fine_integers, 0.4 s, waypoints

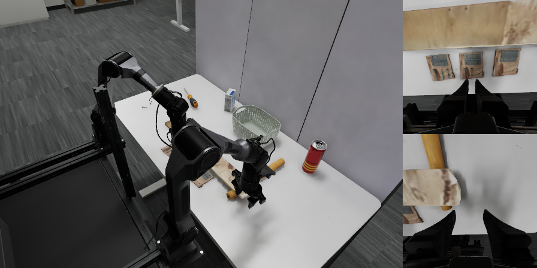R 259 -307 72, -1 1 -100, -1 -100 -1, 56. L 192 6 74, 0 0 -100, -3 -100 0, 13. Camera -171 -643 840, 43 61 -67, 82 -58 1
25901,-30652,7235,-31363,182,116,5602,19177,603,7447,31398,-441,24,1296

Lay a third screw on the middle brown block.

25919,-30662,7254,-31363,181,114,5555,28903,13326,6516,31327,-3448,-248,1222
